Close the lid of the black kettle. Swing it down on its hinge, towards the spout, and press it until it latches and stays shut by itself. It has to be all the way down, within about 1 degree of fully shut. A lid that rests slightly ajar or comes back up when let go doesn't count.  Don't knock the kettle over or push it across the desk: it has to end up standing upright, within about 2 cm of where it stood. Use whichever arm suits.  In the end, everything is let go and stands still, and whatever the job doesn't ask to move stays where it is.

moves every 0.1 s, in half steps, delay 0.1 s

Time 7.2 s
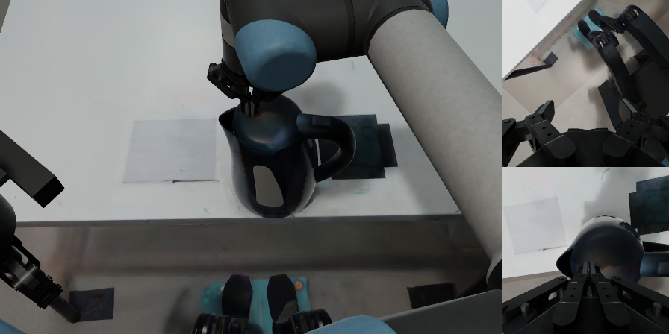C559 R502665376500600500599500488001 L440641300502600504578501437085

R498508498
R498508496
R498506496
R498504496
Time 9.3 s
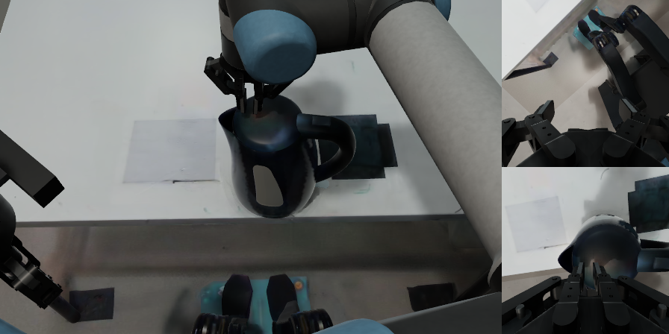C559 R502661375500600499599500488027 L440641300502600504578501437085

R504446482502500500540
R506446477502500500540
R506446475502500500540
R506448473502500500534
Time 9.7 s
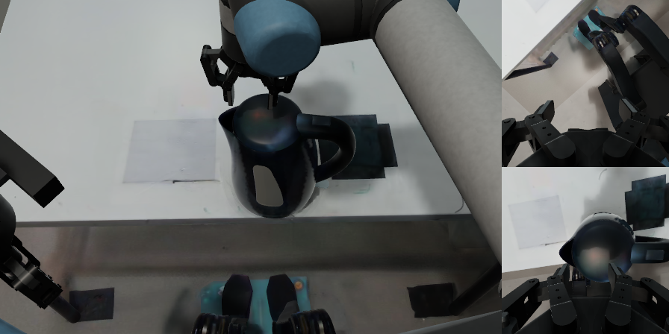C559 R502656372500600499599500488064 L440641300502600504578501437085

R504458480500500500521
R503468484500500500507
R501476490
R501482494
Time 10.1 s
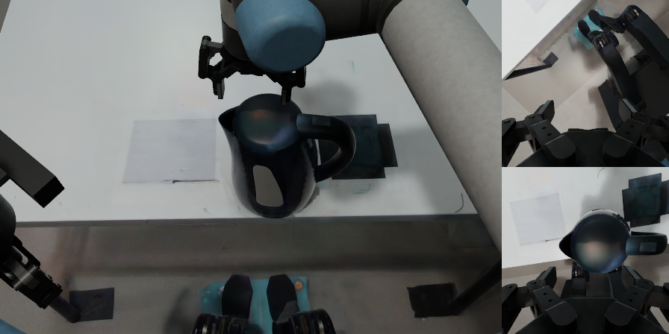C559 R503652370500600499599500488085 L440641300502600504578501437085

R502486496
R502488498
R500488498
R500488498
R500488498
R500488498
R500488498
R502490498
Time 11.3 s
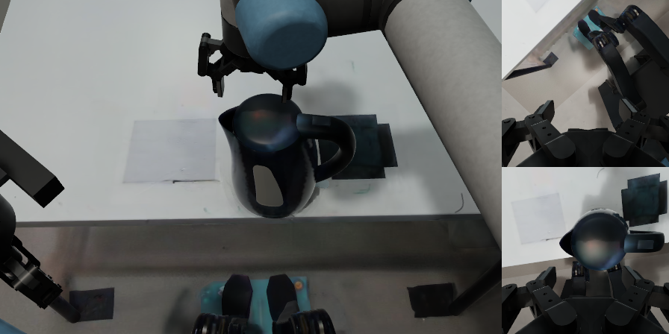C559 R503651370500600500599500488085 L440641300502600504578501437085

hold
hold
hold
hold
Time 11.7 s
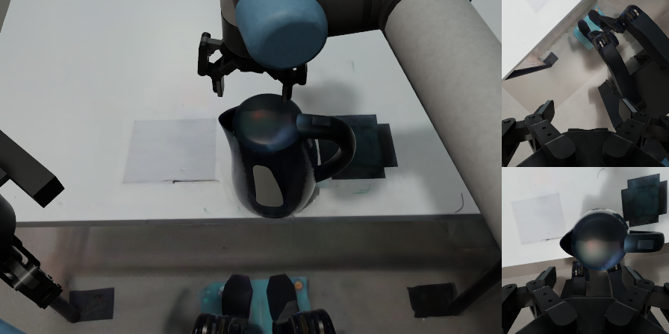C559 R503651370500600500599500488085 L440641300502600504578501437085

hold
hold
hold
hold
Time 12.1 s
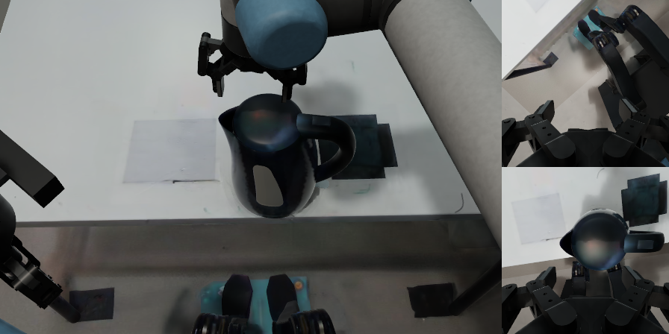C559 R503651370500600500599500488085 L440641300502600504578501437085

hold
hold
hold
hold
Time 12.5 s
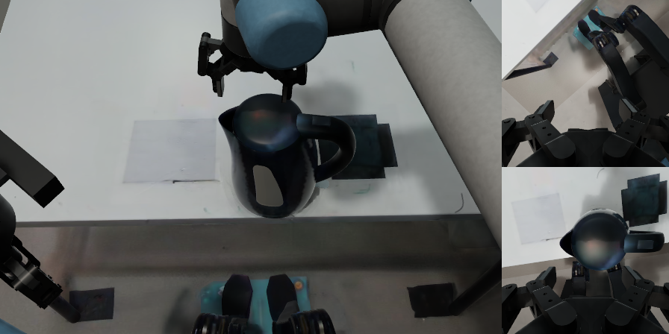C559 R503651370500600500599500488085 L440641300502600504578501437085

done
